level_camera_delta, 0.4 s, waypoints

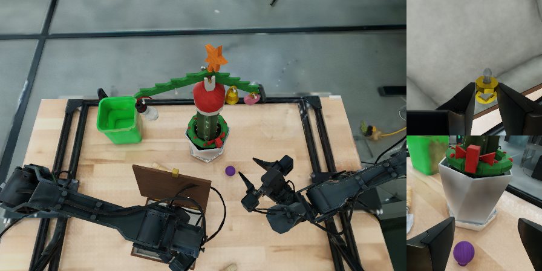R 146 700 205, -62 32 72, 72 -11 68, 57. L -96 727 -10, -1 98 -21, 75 -13 -65, 18. Camera 843, 1 91 41, 100 -1 0

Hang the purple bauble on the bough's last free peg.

R486569496497494513501 L500500500500500500493
